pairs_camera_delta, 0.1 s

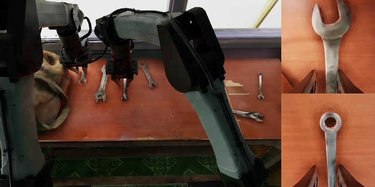R -61 -39 707, -2 59 80, 100 -1 3, 26. L -220 -87 739, -2 52 85, 100 -4 5, 27. Camera 554, 2 -60 -80

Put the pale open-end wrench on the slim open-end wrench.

R: position x=+1 y=+11 z=+7 rotation rx=-2.0 ry=-0.2 rz=-0.5 grip=-26 | L: position x=+0 y=+5 z=+3 rotation rx=-0.5 ry=+0.3 rz=+0.2 grip=-27
